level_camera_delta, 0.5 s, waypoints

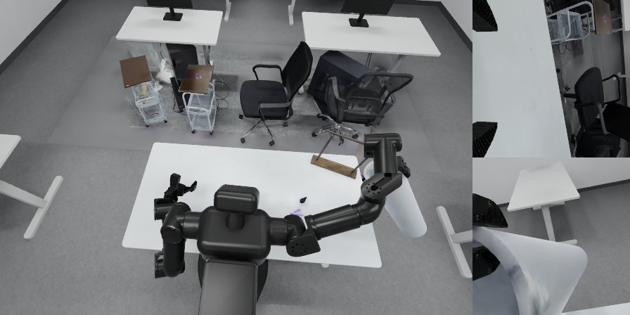R 834 966 466, 76 64 -11, -61 76 23, 22. L -291 1284 588, 28 56 78, 94 1 -34, 105. Camera 1488, 1 86 50, 100 -1 0

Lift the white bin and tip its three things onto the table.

R447410556518493543478
